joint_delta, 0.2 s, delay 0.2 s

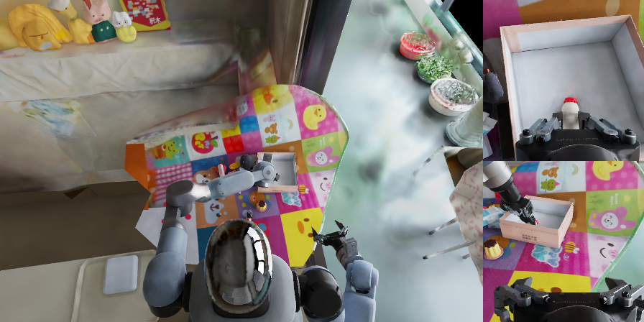R joints -113 77 73 136 18 -32 -39, 297 -340 144, 79 20 -58, 25 -97 2, 103. L joints -9 -86 60 -67 -126 26 -57, 579 -149 25, 37 -20 -91, -23 -97 12, 22. Camera -92 -16 1348, 50 2 -86, 0 -100 -2

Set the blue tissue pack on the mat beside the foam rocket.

L493499512500489493505514
